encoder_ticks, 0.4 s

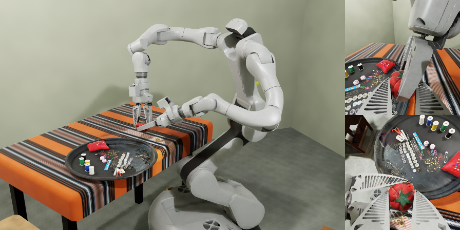R joints 27 -33 -101 -89 124 -65 -20, 510 -14 131, 9 28 -96, 69 -71 -15, 62. L joints 72 45 20 -134 -43 45 -1, 509 -14 126, 62 -64 -45, -72 -70 0, 63. Camera 985 1677 826, -33 -88 -34, -94 35 0
2358,1667,894,1036,3460,1311,1821,62,2866,2558,2274,518,1563,2557,2033,63

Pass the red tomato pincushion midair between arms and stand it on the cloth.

2358,1664,895,1032,3460,1312,1819,58,2866,2558,2274,518,1563,2557,2033,62
